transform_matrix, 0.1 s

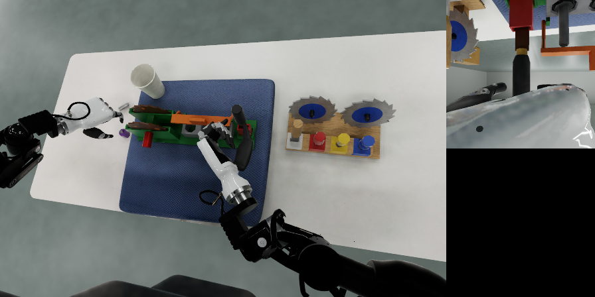R 416 -24 199, 88 -18 -43, 20 98 -1, 38, tips -36 118 223, -30 170 204, -40 120 159, -60 125 150, -80 130 142. L 427 385 52, -12 -22 -97, 88 -47 0, 45, tips 36 112 226, 30 174 207, 41 123 159, 61 128 151, 82 135 145. Camera 228 -136 745, 22 23 -95, 14 -97 -20
right matrix: -0.427 0.200 0.882 0.416 0.082 0.980 -0.182 -0.024 -0.901 -0.006 -0.434 0.199; gripper: 0.038; thumb: -0.036 0.118 0.223; index: -0.030 0.170 0.204; middle: -0.040 0.120 0.159; ring: -0.060 0.125 0.150; little: -0.080 0.130 0.142
left matrix: 0.454 0.883 -0.118 0.427 0.854 -0.469 -0.225 0.385 -0.254 0.001 -0.967 0.052; gripper: 0.045; thumb: 0.036 0.112 0.226; index: 0.030 0.174 0.207; middle: 0.041 0.123 0.159; ring: 0.061 0.128 0.151; little: 0.082 0.135 0.145

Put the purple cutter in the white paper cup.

right matrix: -0.427 0.200 0.882 0.399 0.081 0.980 -0.183 -0.046 -0.901 -0.006 -0.434 0.208; gripper: 0.046; thumb: -0.036 0.117 0.223; index: -0.030 0.171 0.204
left matrix: 0.453 0.883 -0.119 0.427 0.854 -0.469 -0.225 0.385 -0.255 0.000 -0.967 0.052; gripper: 0.043; thumb: 0.036 0.111 0.226; index: 0.030 0.175 0.207
